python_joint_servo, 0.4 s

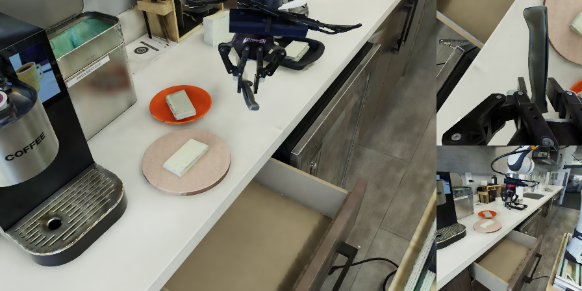R joints 20 -3 -21 -135 13 133 40, 496 21 314, 0 19 -98, 78 61 12, 30. Camera 108 590 790, 47 -56 -68, -79 -61 -5
arm.servo_j([0.344, -0.059, -0.371, -2.364, 0.224, 2.325, 0.700])
arm.gripper.move(0.030)

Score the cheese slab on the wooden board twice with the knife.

arm.servo_j([0.334, 0.151, -0.355, -2.308, 0.068, 2.475, 0.831])
arm.gripper.move(0.000)
